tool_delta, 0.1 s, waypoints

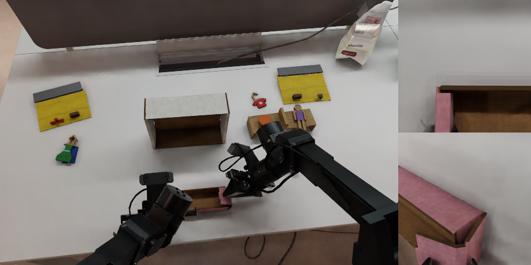R 77 715 231, -65 73 -19, 74 67 8, 25. L -101 728 204, -10 84 54, 99 6 9, 8. Camera 756, 0 87 50, 100 0 0

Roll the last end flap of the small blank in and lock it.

R500495507483500503501 L500500500501500500492
